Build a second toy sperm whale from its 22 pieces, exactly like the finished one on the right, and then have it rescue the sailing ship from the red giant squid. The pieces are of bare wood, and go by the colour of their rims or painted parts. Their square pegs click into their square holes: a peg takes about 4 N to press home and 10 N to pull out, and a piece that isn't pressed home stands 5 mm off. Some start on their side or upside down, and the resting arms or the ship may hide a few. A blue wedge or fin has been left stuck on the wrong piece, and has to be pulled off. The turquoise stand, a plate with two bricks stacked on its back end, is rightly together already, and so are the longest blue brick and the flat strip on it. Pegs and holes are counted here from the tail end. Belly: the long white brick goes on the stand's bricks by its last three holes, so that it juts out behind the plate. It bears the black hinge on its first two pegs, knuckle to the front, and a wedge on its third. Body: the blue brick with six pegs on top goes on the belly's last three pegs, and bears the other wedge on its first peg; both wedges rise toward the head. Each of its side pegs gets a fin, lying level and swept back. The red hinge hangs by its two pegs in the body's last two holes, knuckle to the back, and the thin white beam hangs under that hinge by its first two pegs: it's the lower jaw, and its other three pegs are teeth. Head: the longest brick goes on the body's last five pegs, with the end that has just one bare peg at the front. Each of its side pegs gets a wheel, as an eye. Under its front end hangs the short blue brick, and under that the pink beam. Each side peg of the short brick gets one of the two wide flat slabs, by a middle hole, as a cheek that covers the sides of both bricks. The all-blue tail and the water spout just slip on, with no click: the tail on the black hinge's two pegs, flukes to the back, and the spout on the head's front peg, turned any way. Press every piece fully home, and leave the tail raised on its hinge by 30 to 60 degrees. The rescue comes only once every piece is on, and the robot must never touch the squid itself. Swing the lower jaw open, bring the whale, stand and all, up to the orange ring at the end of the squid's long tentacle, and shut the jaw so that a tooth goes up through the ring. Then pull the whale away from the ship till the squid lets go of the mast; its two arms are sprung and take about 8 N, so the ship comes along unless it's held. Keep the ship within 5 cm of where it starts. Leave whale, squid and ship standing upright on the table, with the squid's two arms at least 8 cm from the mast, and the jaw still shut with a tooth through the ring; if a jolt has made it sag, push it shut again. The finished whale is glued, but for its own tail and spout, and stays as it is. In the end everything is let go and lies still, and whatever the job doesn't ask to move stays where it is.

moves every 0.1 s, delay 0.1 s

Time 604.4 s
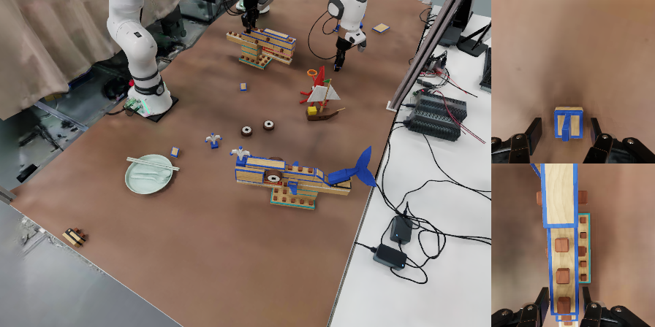C555 R502684583500600500448500415042e420564514 L617723562500600502482502402059e557611655

L503501497
L501502498
hold
hold
